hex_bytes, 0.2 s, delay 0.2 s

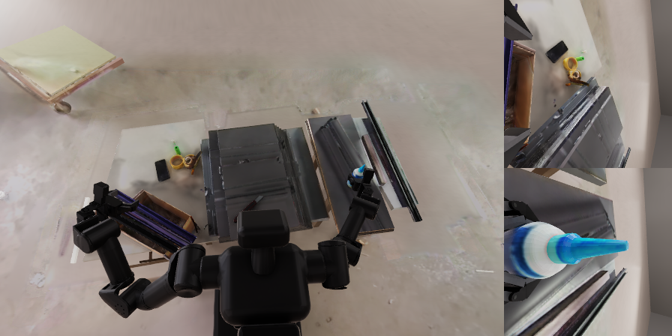R 599 1322 720, 12 50 86, 99 0 -13, 59. L -526 1060 476, 35 58 73, 91 -2 -42, 107. Camera 1265, 0 86 50, 100 0 0

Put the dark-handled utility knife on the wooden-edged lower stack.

7FC7FD7FB7FE8097FB276800800800800800800000
